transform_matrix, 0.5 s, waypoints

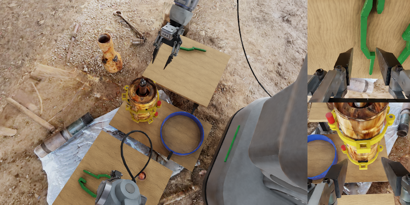R 423 -110 350, 5 68 -73, 100 0 8, 50. L 400 349 150, 37 4 -93, -10 99 0, 33. Camera 255 238 917, 18 -32 -93, -87 -49 0
right matrix: -0.055 0.997 0.055 0.423 0.733 0.003 0.681 -0.110 0.678 0.077 -0.731 0.350; gripper: 0.050
left matrix: -0.924 -0.105 0.369 0.400 -0.097 0.994 0.040 0.349 -0.371 0.002 -0.929 0.150; gripper: 0.033

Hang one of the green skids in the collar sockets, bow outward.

right matrix: -0.055 0.997 0.055 0.423 0.732 0.003 0.681 -0.110 0.679 0.078 -0.730 0.350
left matrix: -0.923 -0.107 0.370 0.416 -0.099 0.994 0.040 0.349 -0.372 0.000 -0.928 0.116; gripper: 0.032
